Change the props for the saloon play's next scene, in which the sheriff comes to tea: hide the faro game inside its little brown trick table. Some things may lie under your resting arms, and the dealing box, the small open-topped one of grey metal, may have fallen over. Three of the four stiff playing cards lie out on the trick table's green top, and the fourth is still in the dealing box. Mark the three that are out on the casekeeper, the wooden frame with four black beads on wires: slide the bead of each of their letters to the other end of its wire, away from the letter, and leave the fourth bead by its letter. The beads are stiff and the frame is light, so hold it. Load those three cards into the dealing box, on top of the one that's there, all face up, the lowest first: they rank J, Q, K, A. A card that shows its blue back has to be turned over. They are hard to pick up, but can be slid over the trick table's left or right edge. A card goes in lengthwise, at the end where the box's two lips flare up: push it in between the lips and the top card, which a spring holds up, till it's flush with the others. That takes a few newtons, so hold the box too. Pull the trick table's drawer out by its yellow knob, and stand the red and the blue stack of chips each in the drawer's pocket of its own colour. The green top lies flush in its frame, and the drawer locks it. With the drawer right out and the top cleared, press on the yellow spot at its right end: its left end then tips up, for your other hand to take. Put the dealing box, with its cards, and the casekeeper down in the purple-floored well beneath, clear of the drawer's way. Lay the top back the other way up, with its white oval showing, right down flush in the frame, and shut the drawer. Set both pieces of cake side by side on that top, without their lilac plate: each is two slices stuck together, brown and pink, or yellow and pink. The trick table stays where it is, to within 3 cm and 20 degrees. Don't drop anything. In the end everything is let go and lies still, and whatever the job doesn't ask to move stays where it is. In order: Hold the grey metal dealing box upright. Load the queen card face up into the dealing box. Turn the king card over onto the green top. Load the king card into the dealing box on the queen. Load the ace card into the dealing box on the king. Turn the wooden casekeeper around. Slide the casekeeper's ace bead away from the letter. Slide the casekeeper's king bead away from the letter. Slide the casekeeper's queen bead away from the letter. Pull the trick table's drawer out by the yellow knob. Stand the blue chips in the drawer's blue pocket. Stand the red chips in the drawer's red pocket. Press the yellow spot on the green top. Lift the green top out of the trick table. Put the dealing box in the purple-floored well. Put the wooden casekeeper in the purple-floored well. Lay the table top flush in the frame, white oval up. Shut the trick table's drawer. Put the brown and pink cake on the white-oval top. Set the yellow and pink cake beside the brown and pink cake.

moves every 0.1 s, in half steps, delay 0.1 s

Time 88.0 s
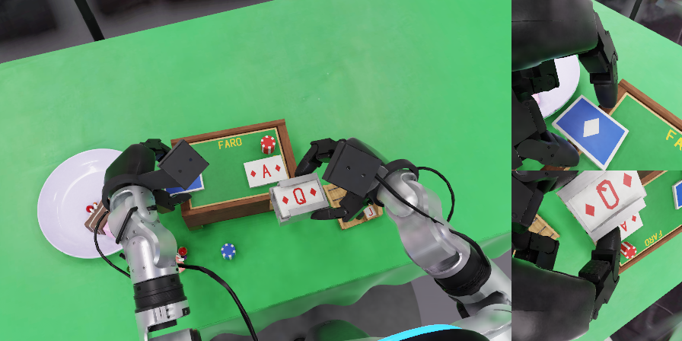C567 R525647302433571480470499595053e581642264 L474664316551584518531502405052e480643247

L499504498498500499507
L499502498498500499507
L501502498498500499507
L501502498498500499507
L499502498500500500507
L501502498500500500507
L501502498498500499507
L499502498498500499507
L501504498498500499506
L501502498498500499506
L499502498498500499507
L501502498498500499507
L497496497500502494506
L491492495502502486506
L487492496505506476507
L482494497508508473506
L482496497507508475505
L478498498507506475505
L476498497508504473505
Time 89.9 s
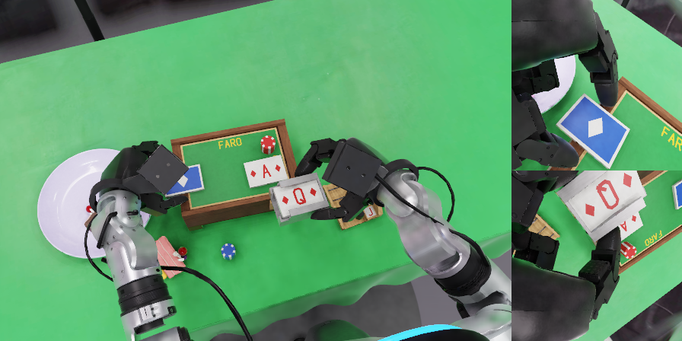C567 R525647302433571480470499595053e581642264 L473664315565574516524500403054e477642247

L474498496508504473505
L478498498505500485505
L482498497502498494505
L493486504506500500505
L494484507506500500505
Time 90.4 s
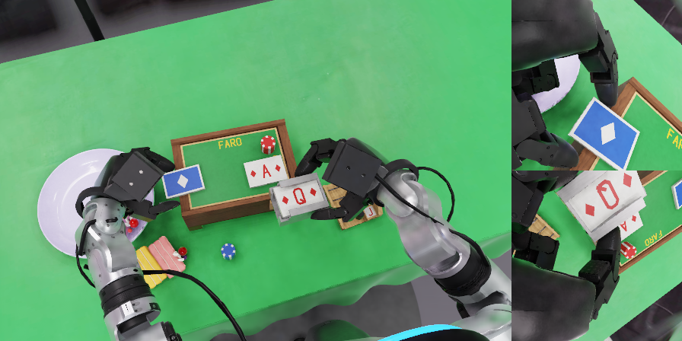C567 R525647302433571480470499595053e581642264 L470666314575565515522497402054e474640248

L494486507506498500505
L494484507506498500505
L496484507506498500505
L496488505504500501505
L496492505502500501505
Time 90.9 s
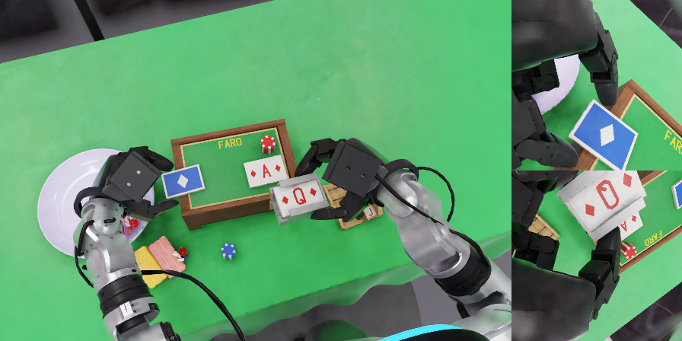C567 R525647302433571480470499595053e581642264 L469665314575564516522499403054e474639248

L499496504502500501505
L500500500500500500505
L500500500500500500505
L500500500500500500505
L499504498502492501506
L497508495502484501506
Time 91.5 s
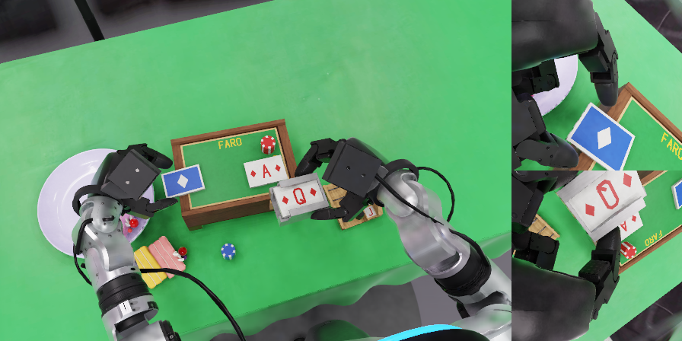C567 R525647302433571480470499595053e581642264 L469664314575564517523499403055e474639248

L497510497502486501506
L496514499499494502506
L498514499499498502505
L501512498498500501505
L498504499499500502505
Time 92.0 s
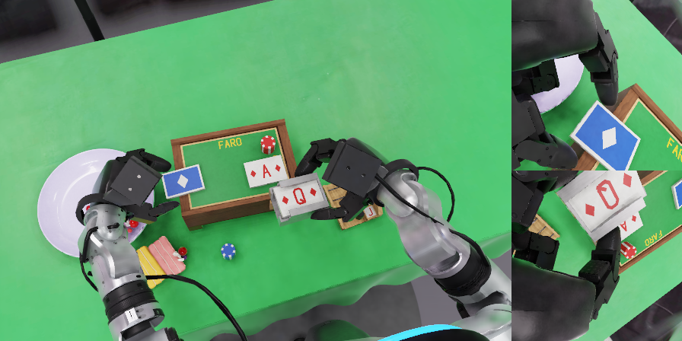C567 R525647302433571480470499595053e581642264 L469666314574563523529501404056e475641246

L501506498498500501505
L500506500
L500504500499500504474
L500504500499502502474
L500500500499502502483
